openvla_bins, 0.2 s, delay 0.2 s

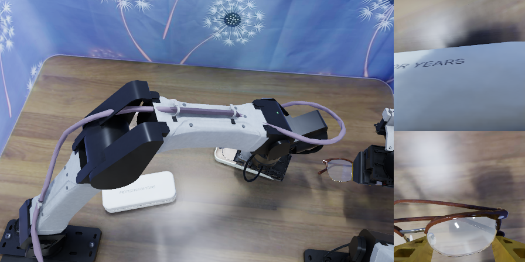R 350 89 639, 4 33 94, 99 15 -9, 50. L 145 70 755, 9 25 96, 91 37 -18, 55. Camera 709, 0 -51 -86

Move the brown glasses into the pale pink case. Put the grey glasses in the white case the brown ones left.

128 128 128 128 128 128 125 128 129 120 128 129 128 146
